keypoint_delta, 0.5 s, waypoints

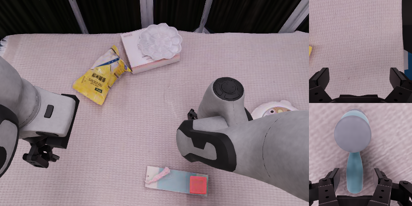R 158 799 234, 0 100 -1, 81 0 -58, 50. L -227 519 136, 0 100 0, -13 0 -99, 85. Camera 830, -1 92 39, 100 2 0

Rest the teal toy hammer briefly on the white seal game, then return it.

R496501503542500474461500531
